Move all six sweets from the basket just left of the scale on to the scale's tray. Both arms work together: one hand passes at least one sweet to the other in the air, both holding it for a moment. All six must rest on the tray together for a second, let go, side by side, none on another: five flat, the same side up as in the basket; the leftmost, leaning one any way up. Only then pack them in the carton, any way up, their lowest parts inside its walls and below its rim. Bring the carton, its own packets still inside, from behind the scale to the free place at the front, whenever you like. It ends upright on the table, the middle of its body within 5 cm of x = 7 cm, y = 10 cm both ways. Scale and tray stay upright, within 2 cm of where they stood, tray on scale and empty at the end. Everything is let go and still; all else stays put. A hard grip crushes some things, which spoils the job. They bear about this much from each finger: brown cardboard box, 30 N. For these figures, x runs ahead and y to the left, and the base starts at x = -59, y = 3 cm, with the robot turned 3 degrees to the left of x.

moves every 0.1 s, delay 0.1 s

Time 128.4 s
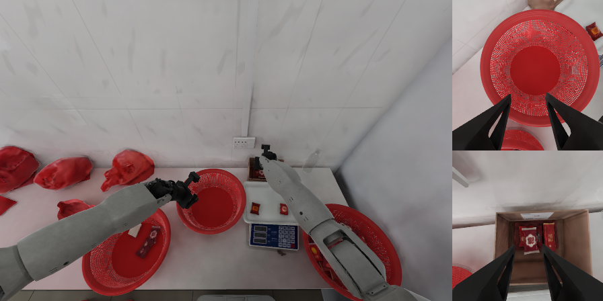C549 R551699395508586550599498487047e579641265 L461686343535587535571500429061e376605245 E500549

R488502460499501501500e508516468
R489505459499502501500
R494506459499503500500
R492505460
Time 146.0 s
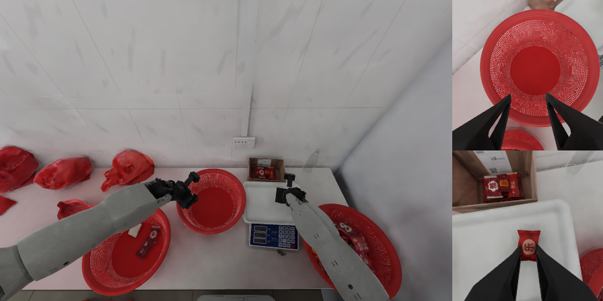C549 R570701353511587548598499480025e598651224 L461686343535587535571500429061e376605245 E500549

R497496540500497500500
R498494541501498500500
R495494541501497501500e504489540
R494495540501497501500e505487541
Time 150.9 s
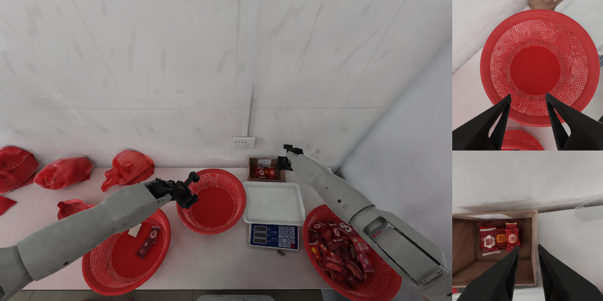C549 R580701396506591541599500487033e607628272 L461686343535587535571500429061e376605245 E500549

R503502499
R501502499e505496502
R501502499e505496503
R504499501
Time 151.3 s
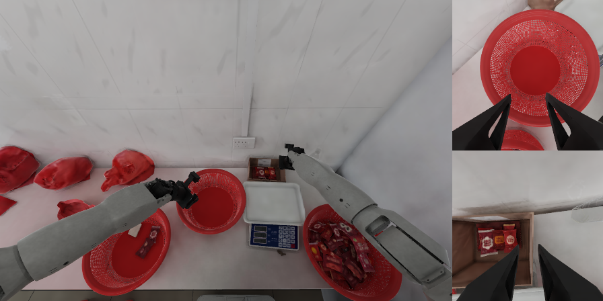C549 R581701396506591541599499487033e609627272 L461686343535587535571500429061e376605245 E500549

R504499501
R501502499
R499503498
R499502499
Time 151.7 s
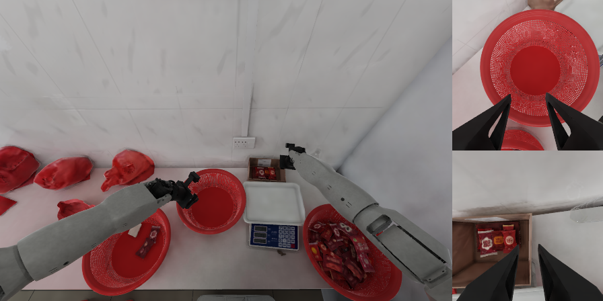C549 R582700396506591541599500486033e609627273 L461686343535587535571500429061e376605245 E500549

hold
hold
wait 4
R502507500
R505513499
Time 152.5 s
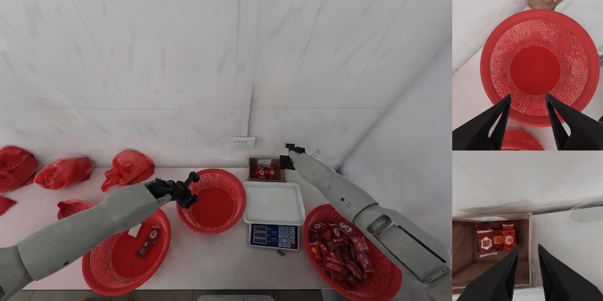C549 R582701396506591541599499486033e609627273 L461686343535587535571500429061e376605245 E500549

R505521499
R502523499
R501516500e499497505
R495513500e498497506
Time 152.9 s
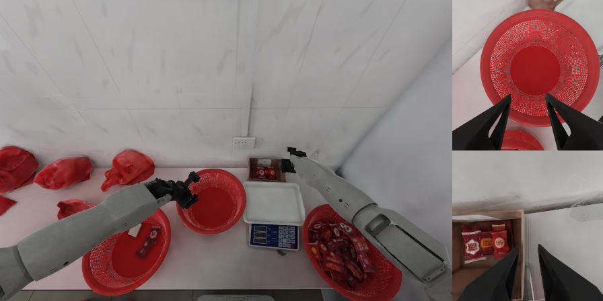C549 R586708395508591541599498485033e609627273 L461686343535587535571500429061e376605245 E500549

R497509503
R501508504
R500510501
R498510500
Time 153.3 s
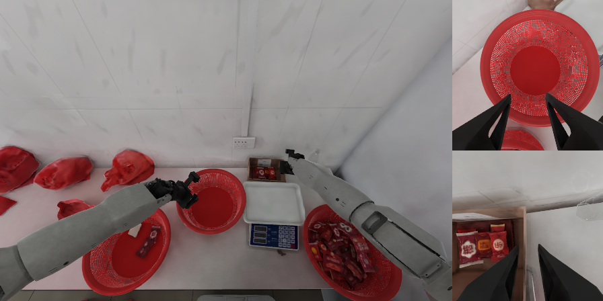C549 R585711396506591541599500486033e608626275 L461686343535587535571500429061e376605245 E500549

R495510500
R495508500
R497507501
R498507501
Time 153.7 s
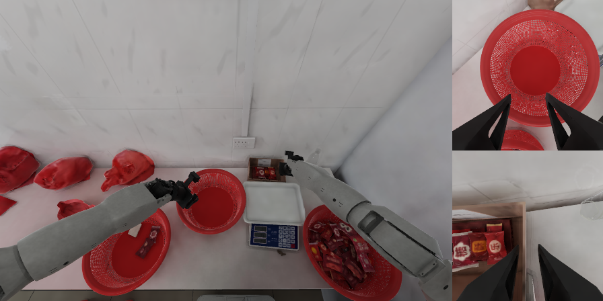C549 R585715396506591541599499486033e606626275 L461686343535587535571500429061e376605245 E500549

R498505500500500500495e500498504
R497502500500499500495e501498503
R499499502500500500491
R500499502500500500491
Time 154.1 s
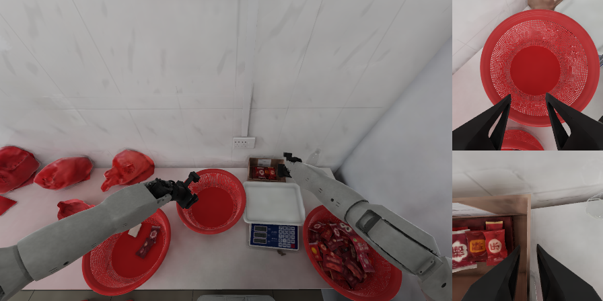C549 R584717395506591541599499486027e606626276 L461686343535587535571500429061e376605245 E500549

R499500501500500500491
R499501500500500500491
R499502499500500500492
R500502500500500500494
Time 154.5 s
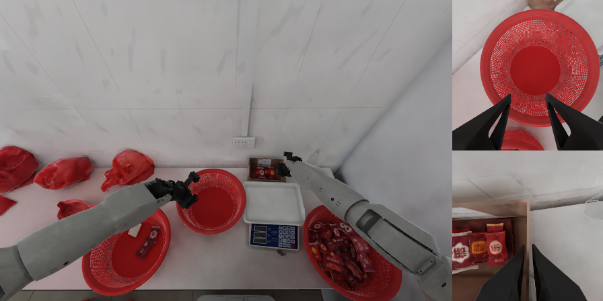C549 R584717396506591541599500486012e606626276 L461686343535587535571500429061e376605245 E500549

R500501500
hold
hold
hold
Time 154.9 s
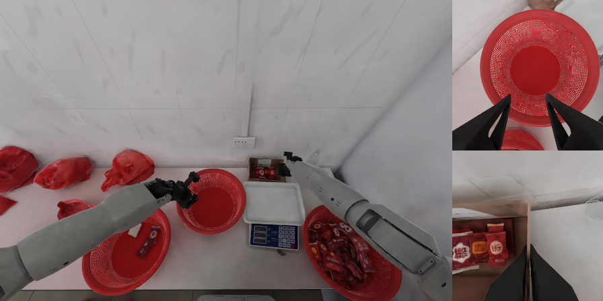C549 R584717396506591541599500486005e606626276 L461686343535587535571500429061e376605245 E500549

hold
R500501500500500500495
R500501500500500500495
hold
hold
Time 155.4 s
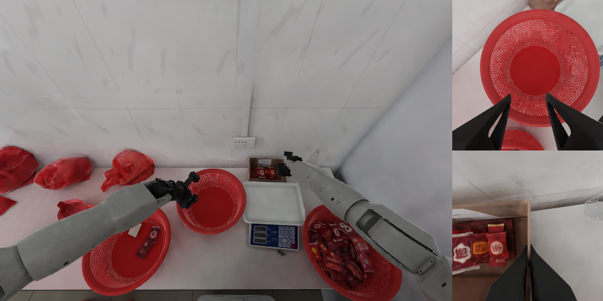C549 R584716396506591541599500486003e606626276 L461686343535587535571500429061e376605245 E500549

hold
R500501500500500500506
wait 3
R500496500500497502500
R500490500501495505500
R503484501501495506500
R508480502500497504500
R513473505500497502500
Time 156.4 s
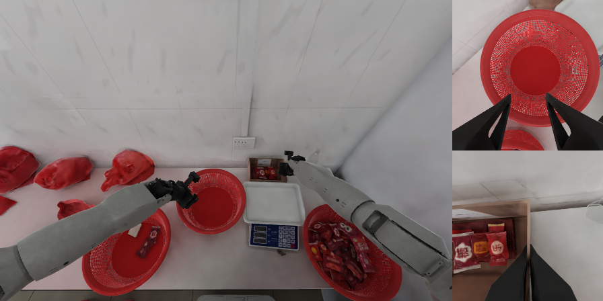C549 R584714396500591542600504492003e610624275 L461686343535587535571500429061e376605245 E500549

R514467508500497502500
R515461510501497502500
R513458511502498502500
R505457509502499502500e523482503
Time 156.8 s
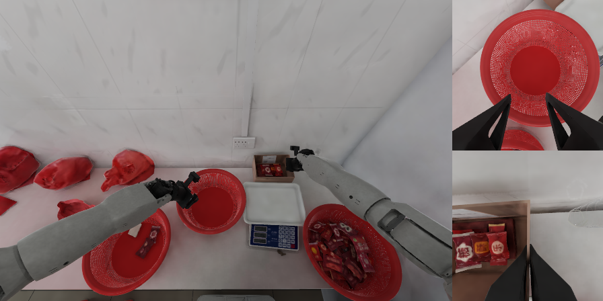C549 R591703396499592540600503496003e617620275 L461686343535587535571500429061e375605245 E500549

R499457507e521482503
R496455506502499503500
R495455504502499503500
R487466492501496503500
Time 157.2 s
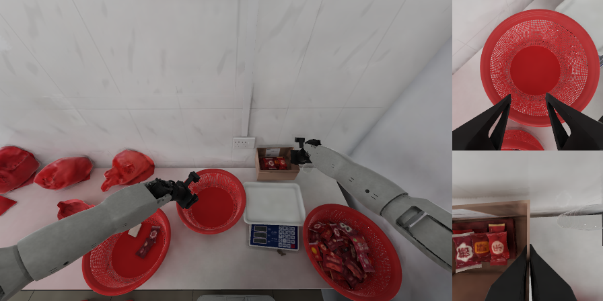C549 R592689397499591540600503496003e625615274 L461686343535587535571500429061e376605245 E500549

R481477482501493502500
R475489474500491503500e524487490
R474498469500491502500e524486490
R479499469500491501500
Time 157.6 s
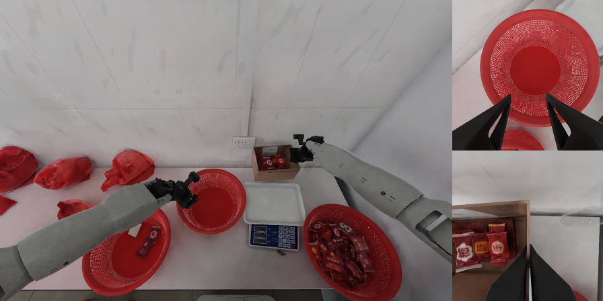C549 R585682389494591540600504505003e632612271 L461686343535587535571500429061e376605245 E500549

R479491476502492502500
R477490477502492503500
R474496471500492503500e515489493
R474499469500491502500e515488495
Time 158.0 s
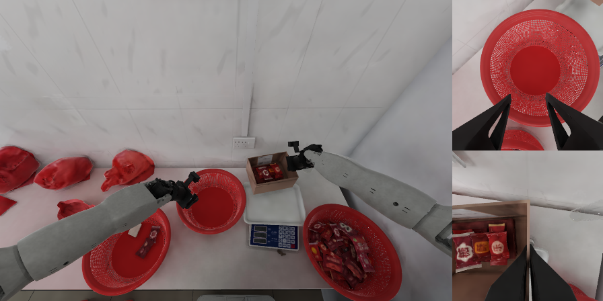C549 R577680379490591540599504517003e638609266 L461686343535587535571500429061e376605245 E500549

R476498469499491502500
R476490476501492503500
R475491476502492503500
R474497470500491502500e510491496
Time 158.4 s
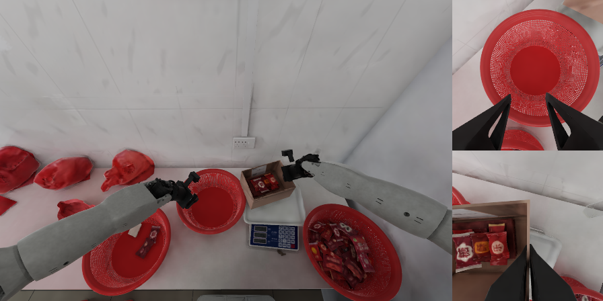C549 R569680367485591538596504528003e643606264 L461686343535587535571500429061e376605245 E500549

R474499468499491502500e509490498
R475498469499491502500
R474489477502492504500
R473491476502492503500
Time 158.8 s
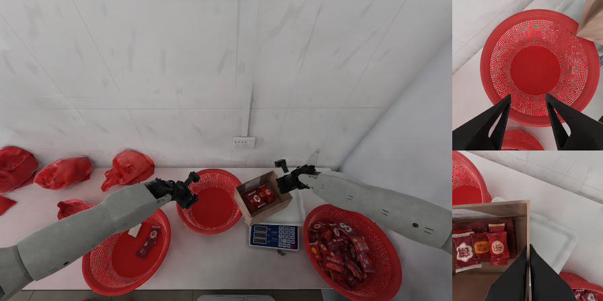C549 R560682354481592535592504540003e645604262 L461686343535587535571500429061e376605245 E500549

R474498469499491502500e505494500
R474499468499495502500e503496500
R474495470
R473490475501502503500
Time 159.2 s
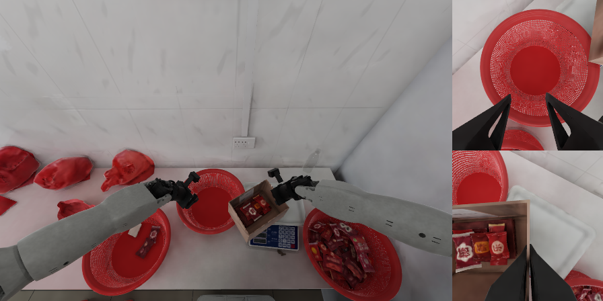C549 R553683342478592532588504548003e647603261 L461686343535587535571500429061e376605245 E500549

R472495470500502503500
R471498467499501503500
R469501463498501504500
R469499464498501504500e495508500
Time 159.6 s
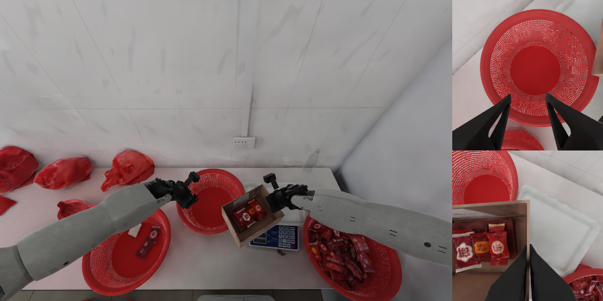C549 R545680333481591536590502544003e646605259 L461686343535587535571500429061e376605245 E500549

R470498466499501503500e494508501
R471497469499501503500
R469494472500502504500
R469496468499501503500
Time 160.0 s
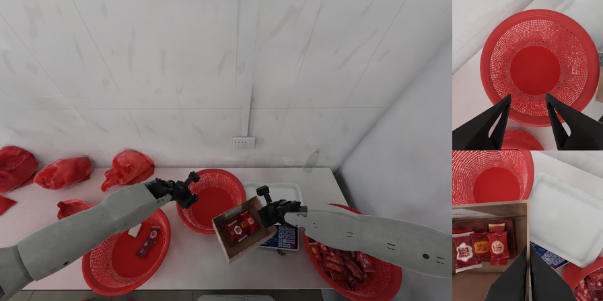C549 R538681321481591536591502542003e644609258 L461686343535587535571500429061e376605245 E500549

R469498465499501503500
R469499464499501503500
R472499464498501503500
R479495479e488443574
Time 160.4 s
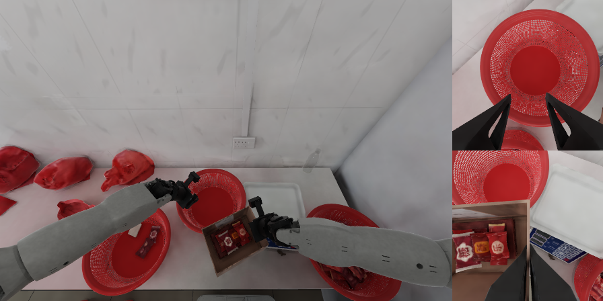C549 R528683307481592535592504539003e640612259 L461686343535587535571500429061e376605245 E500549

R476487486503503502500e478436578
R472490475502502503500e474446563
R477494472501502501500e473451548 Le509483501
R476504467501503500500e469465530 Le511478500
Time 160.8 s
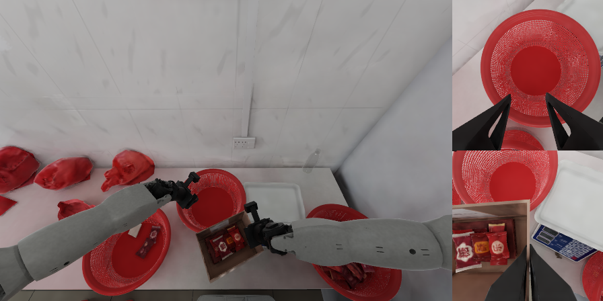C549 R523682303480591536592506538003e637605271 L461687343535587535571500429061e376604245 E500549

R474509472502504500500e467483512 L503495500e513477500
R477515483501503500500e468497495 L503495503e514478500
R484522485500503499500e475508485 L502500499e511485499
R491529487499503500500e483515478 L499503498e508491499
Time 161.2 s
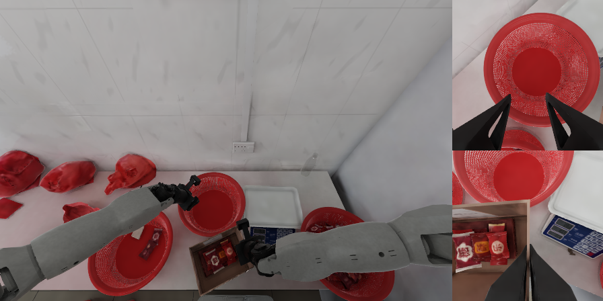C549 R518698293480591538593505536003e630610275 L463693342534587536572501430061e381607242 E500549

R493532493499503501500e488521472 L499508496e507496498
R495535493498503501500e490524469 L500508496
R496534491 L501505500
R495524489 L501503502
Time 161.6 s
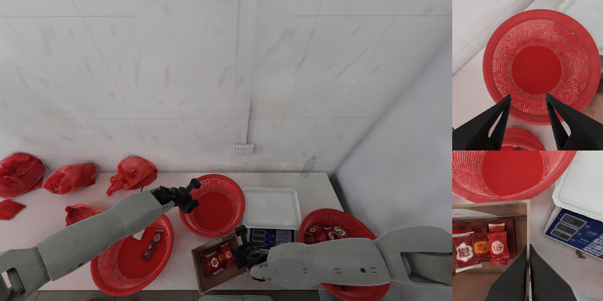C548 R519711293484591539595504530003e626617266 L463694342534587535571501429061e382605245 E500549

R492516493499500502500e495518475 L500502501
R491511502501501503500e496520470
R494513499500502502500e495519469
R497515487497501501500
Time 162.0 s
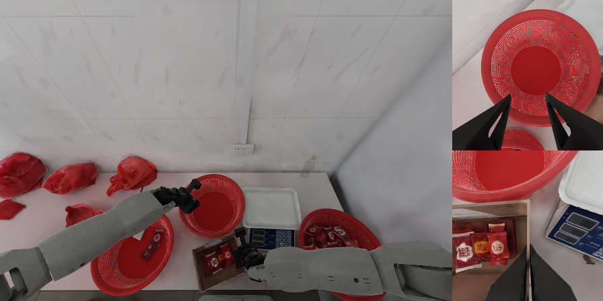C548 R518717296484590541596504529003e624624259 L463695342534587535571501429061e382606245 E500549

R496513484497500500500
R492506493499500500500e493513480
R492502501501501500500e492514477
R493501500
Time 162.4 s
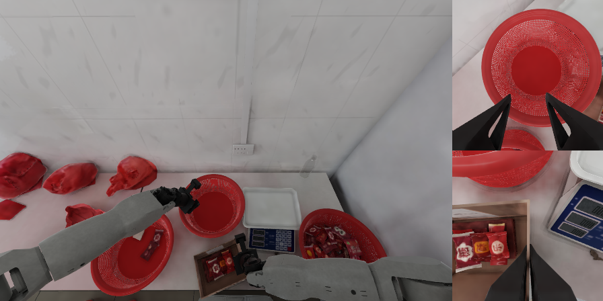C548 R519723292487591539596501528003e622628252 L463695343534587535571501429061e382606245 E500549

R495506490498500500500
R494505494499501499500
R494505496e491510485
R493503497e493509483
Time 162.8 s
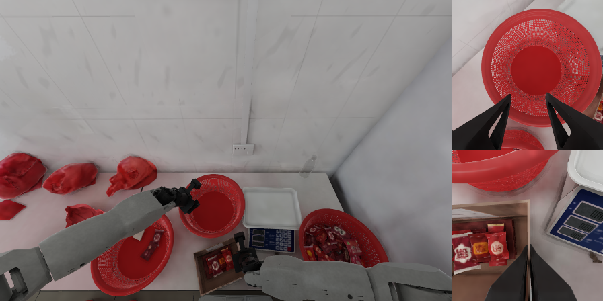C548 R518724293490591541596499527003e621631248 L463695343534587535571501429061e382606245 E500549

R497503493499500500527
R497502491499499500527
R496498497499500501517
R496498498
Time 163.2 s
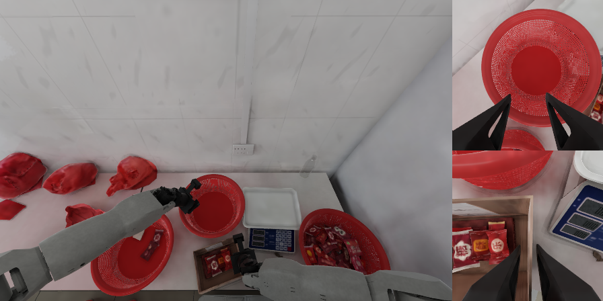C548 R518726291490591541597499526028e619633244 L463695343534587535571501429061e382606245 E500549

R497498499
R497498499
R498499499
hold
hold
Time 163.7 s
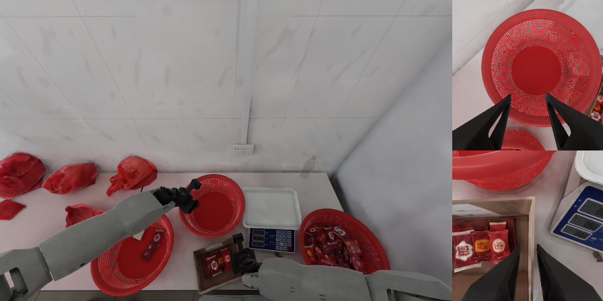C548 R517725291490591541597499526029e619634244 L463695343534587535571501429061e382606245 E500549

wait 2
R500490500503499501500
R500482501505498501500
R499472501507497502500
R504469501508497502500e516495485
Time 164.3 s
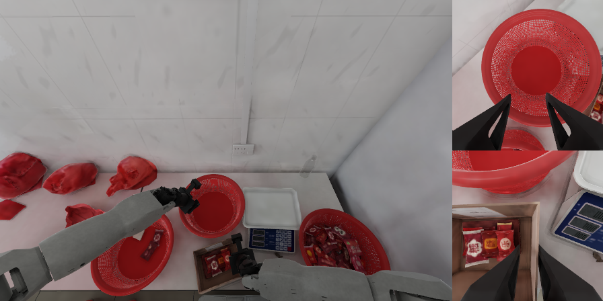C548 R515721291487589543596500528029e620633243 L463695343534587535571501429061e382606245 E500549

R510469501509497502500e521493480
R515472498509497503500
R522480491507496502500
R528480496507497502500
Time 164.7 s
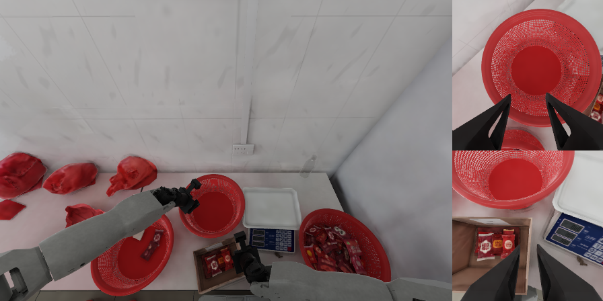C548 R518709292481582554594500533029e628630239 L463695343534587535571501429061e382606245 E500549

R528481501507498502500e528485477
R525482502507498502500e524488474
R516493494503499500500
R506502488
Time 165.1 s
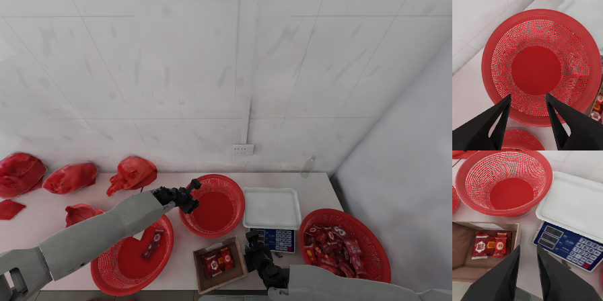C548 R527700295477575562593499536029e637625233 L463695343534587535571501429061e382606245 E500549

R501500496
hold
hold
hold
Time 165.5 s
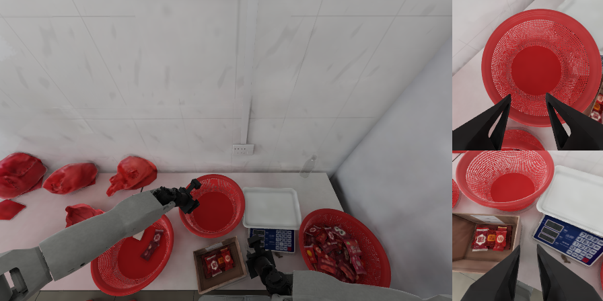C548 R528702291477576561593499537029e639624231 L463695343534587535571501429061e382606245 E500549

hold
hold
hold
hold
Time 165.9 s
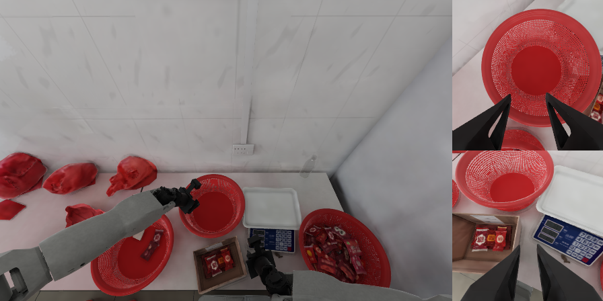C548 R528702291477576561593499536029e639624231 L463695343534587535571501429061e382606245 E500549

hold
hold
hold
hold
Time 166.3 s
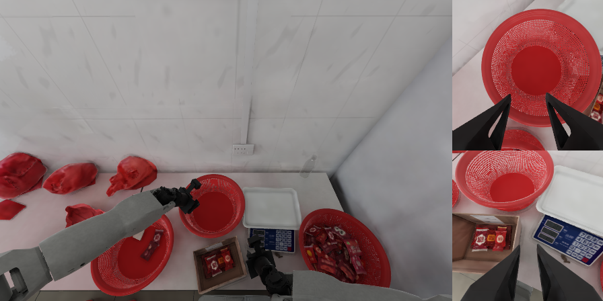C548 R528702291477576561593499536029e639624231 L463695343534587535571501429061e382606245 E500549

hold
hold
hold
hold
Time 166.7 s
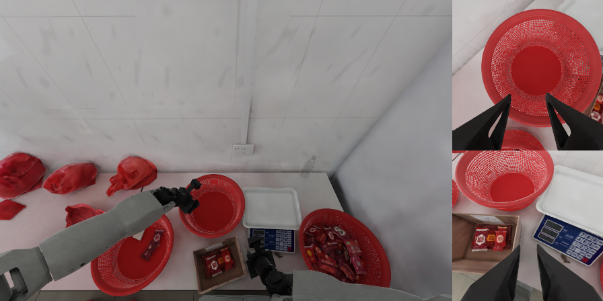C548 R528702291477576561593499536029e639624231 L463695343534587535571501429061e382606245 E500549

done
